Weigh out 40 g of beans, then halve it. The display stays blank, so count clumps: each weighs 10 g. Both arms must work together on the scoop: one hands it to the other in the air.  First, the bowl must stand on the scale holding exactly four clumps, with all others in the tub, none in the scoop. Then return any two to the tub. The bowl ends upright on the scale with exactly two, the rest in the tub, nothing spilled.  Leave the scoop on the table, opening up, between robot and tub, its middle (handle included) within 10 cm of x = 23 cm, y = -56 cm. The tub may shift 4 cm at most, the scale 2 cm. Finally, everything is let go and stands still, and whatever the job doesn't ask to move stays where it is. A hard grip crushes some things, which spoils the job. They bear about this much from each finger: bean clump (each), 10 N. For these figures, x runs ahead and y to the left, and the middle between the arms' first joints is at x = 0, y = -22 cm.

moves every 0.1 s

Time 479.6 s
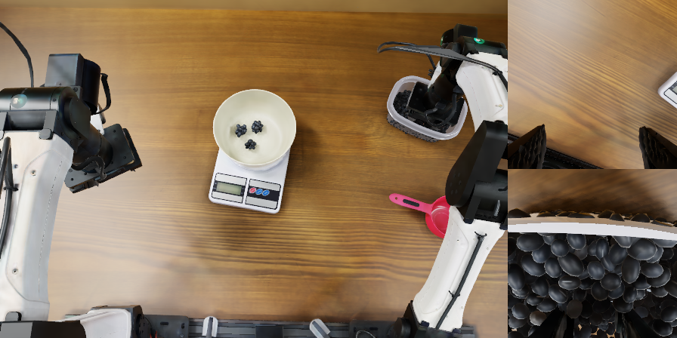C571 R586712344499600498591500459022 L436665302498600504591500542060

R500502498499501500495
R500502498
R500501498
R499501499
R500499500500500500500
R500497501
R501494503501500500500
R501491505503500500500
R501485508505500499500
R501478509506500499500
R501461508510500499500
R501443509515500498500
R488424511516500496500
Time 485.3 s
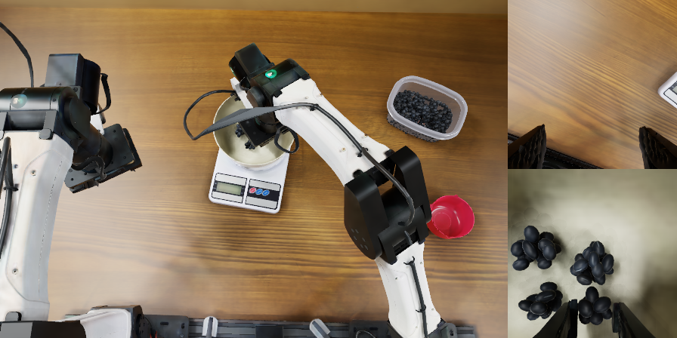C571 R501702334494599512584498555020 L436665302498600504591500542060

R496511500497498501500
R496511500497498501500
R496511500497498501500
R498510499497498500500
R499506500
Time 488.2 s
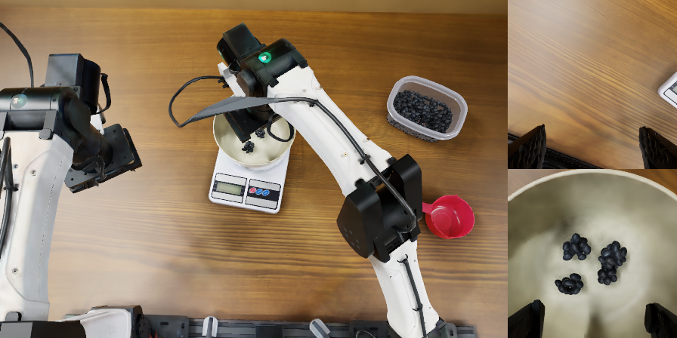C571 R496689334491599512582501557062 L436665302498600504591500542060

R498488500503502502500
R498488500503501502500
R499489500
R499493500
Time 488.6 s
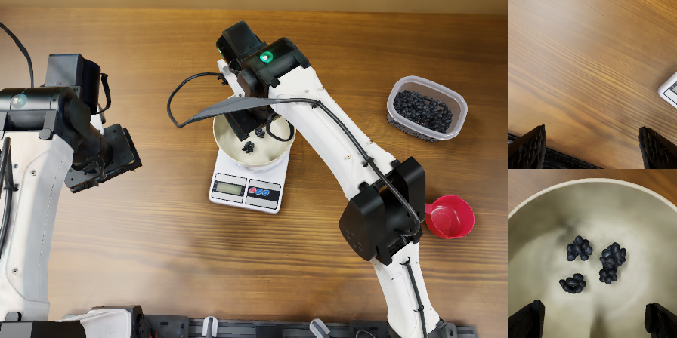C571 R495686334489598515583501556062 L436665302498600504591500542060

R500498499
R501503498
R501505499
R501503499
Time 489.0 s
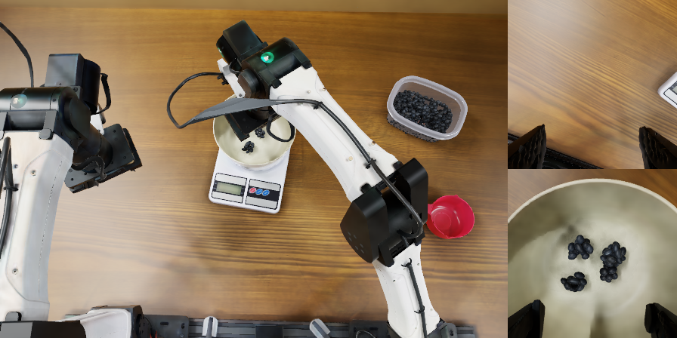C571 R495686334489598515583501556062 L436665302498600504591500542060

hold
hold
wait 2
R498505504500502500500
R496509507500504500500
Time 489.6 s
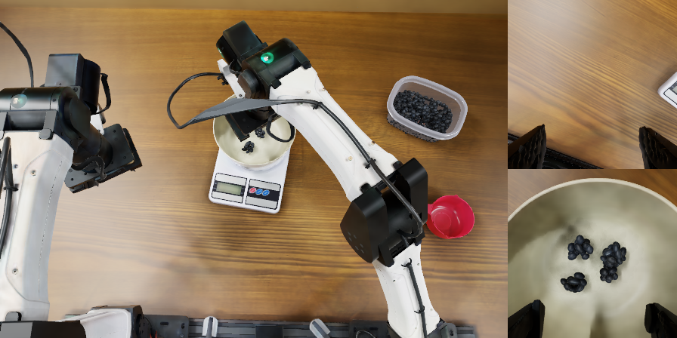C571 R495686334489598515583501556062 L436665302498600504591500542060

R492523515500510501511
R487536523500515501511
R491548518496513497505
R497555510492509494500
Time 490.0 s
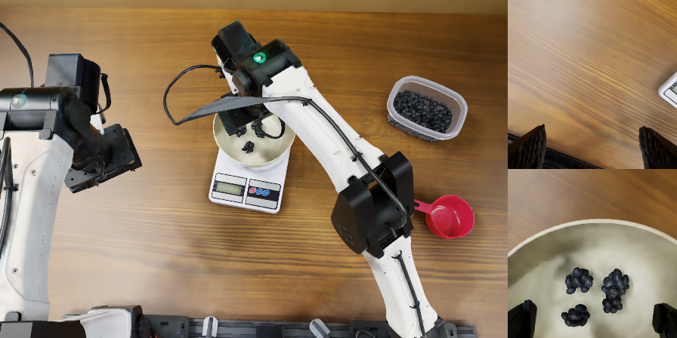C571 R491693339488598517588503547072 L436665302498600504591500542060

R501545504493505494500
R502533501495503495500
R503524501496502495500
R503523500496502495500
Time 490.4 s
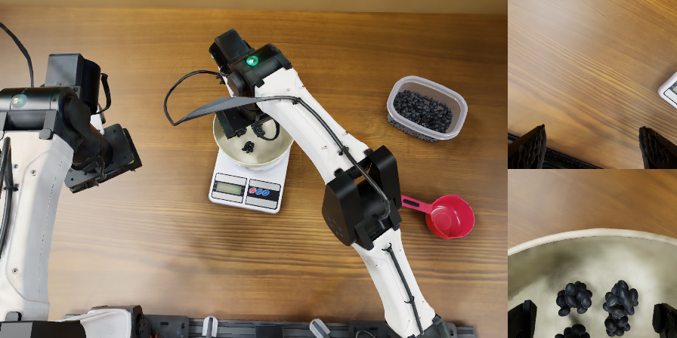C571 R491699339491599513590502545072 L436665302498600504591500542060

R503523500497501495500
R503521500497501496500
R503519500497501496500
R503519500497501496500
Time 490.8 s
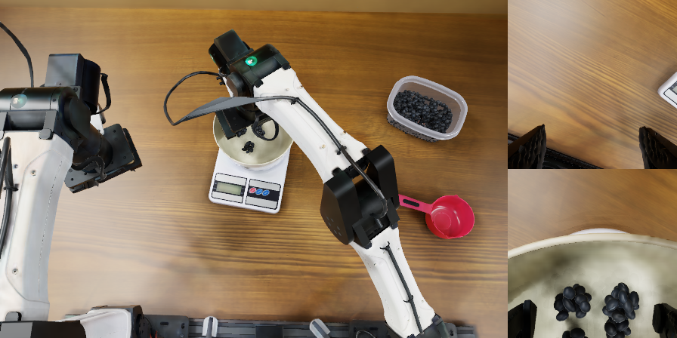C571 R491700339492599513590502544072 L436665302498600504591500542060

R502519500497501496500
R502518500498500497500
R502515500498500497500
R502508499
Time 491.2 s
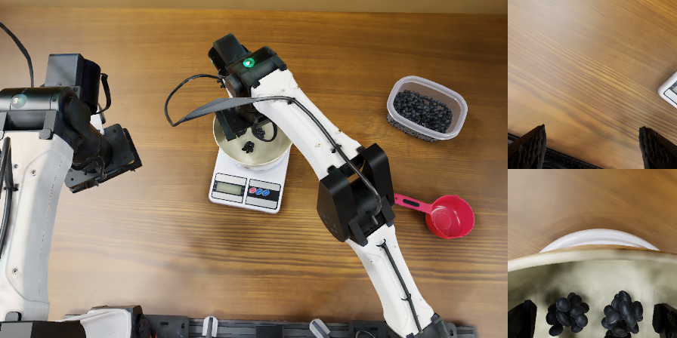C571 R492704339494599511590501544072 L436665302498600504591500542060

R501505500
hold
R499498501
R499498500
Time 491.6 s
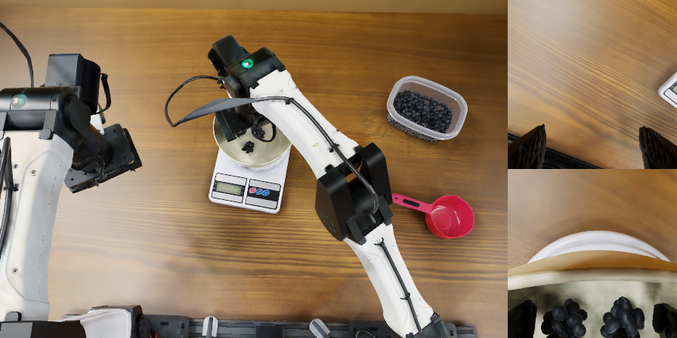C571 R492705339495599511590500544072 L436665302498600504591500542060

hold
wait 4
R500500500500500500495
R500502500500500500495
R500502500500500500492
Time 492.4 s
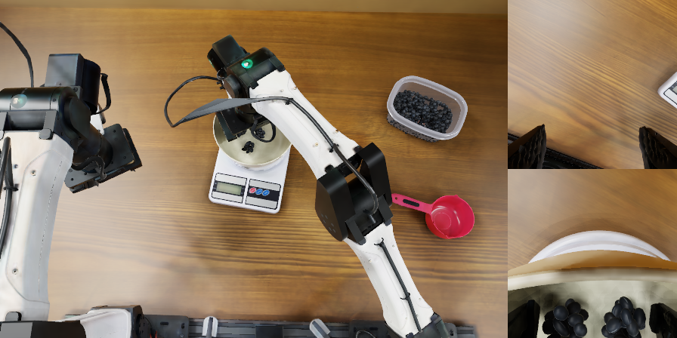C571 R492705339495599511590500544067 L436665302498600504591500542060

R501502499500500500492
R501502499500500500492
R501502498500500500492
R501501499500500500492
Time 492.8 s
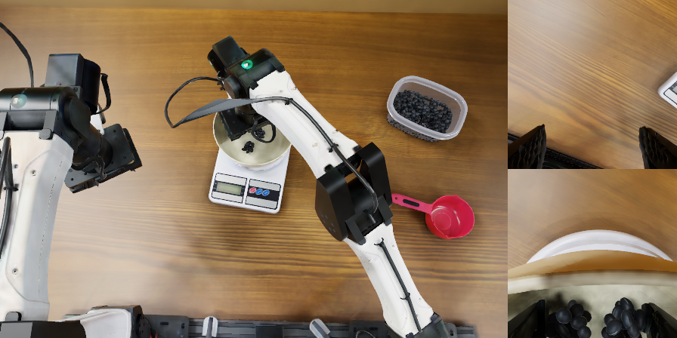C571 R492706339495599510590500544055 L436665302498600504591500542060

R501500499500500500492
R500497500500500500492
R500497500500500500492
R500497500500500501493
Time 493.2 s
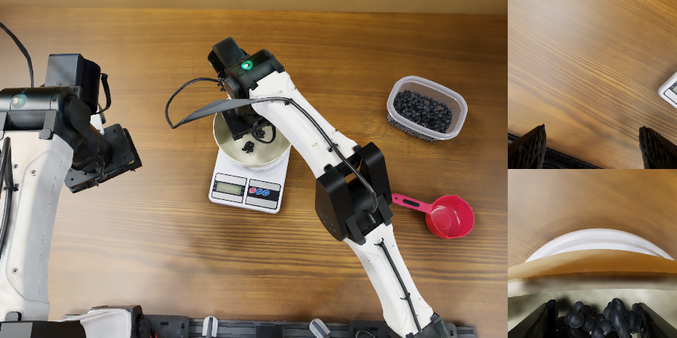C571 R492706339495599510590500544044 L436665302498600504591500542060

R500497500
R500498500
R500498500
R500498500
R500498500
R500498500
R500498500
R500498500
R501498500
R501498500
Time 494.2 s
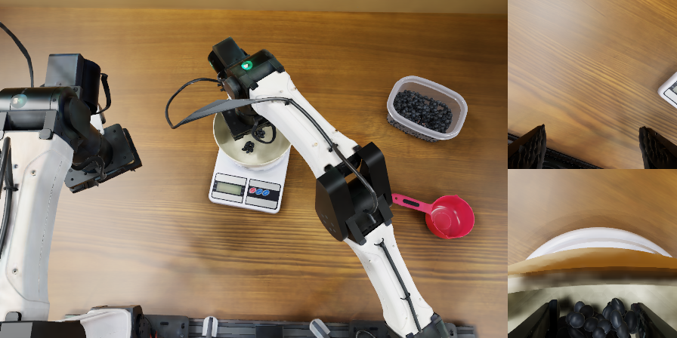C571 R492706339495599510590500544043 L436665302498600504591500542060

R500498501
R500498501
R500498501
R499498501
R499498501
R499498501
R499498501
R499492502502500501500
R498487502503500502500
R498476503505500503500
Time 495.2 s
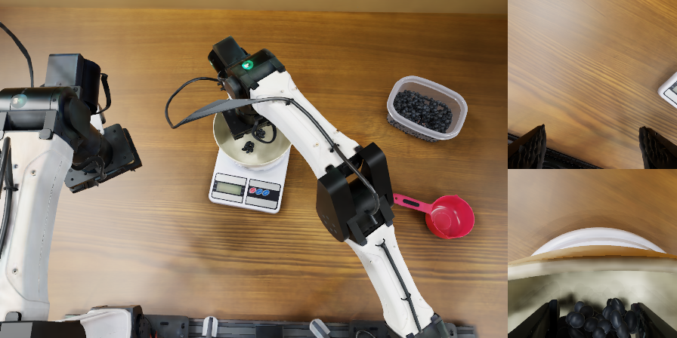C571 R492704339494599511590500544043 L436665302498600504591500542060

R499468502506500504500
R500454501508500506500
R500443500510500507500
R500450500509500507500
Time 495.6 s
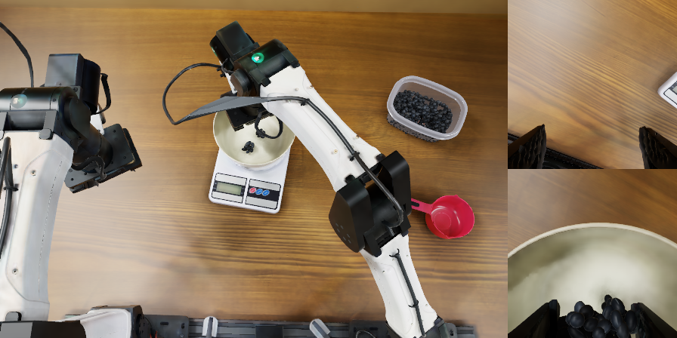C571 R492689340488597521590502544043 L436665302498600504591500542060

R500462500507500505500
R501485499503500502500
R501502499
R501507499
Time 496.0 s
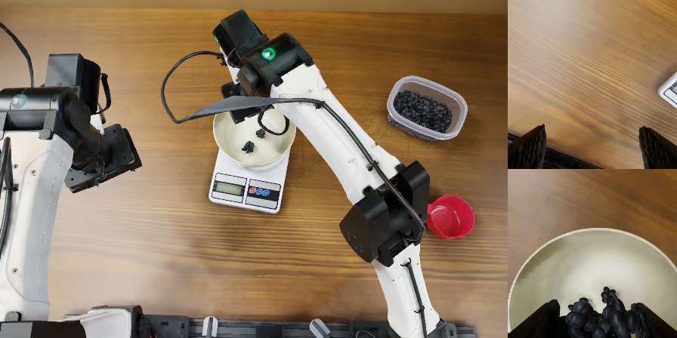C571 R492681340484595526590503544043 L436665302498600504591500542060

R501506500
R500505500
R500505500
R500504500
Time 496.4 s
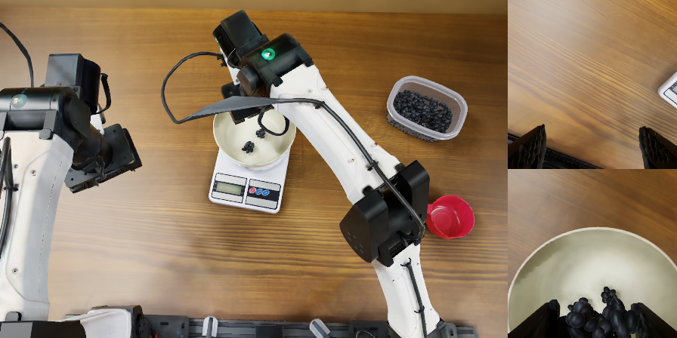C571 R492681340484595526590503544043 L436665302498600504591500542060

R500504500
R500503500
R500503500
R501503500
R501503501
R500502500
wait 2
R507500502500502500500
R515498502499504500500
R534494504499509500500
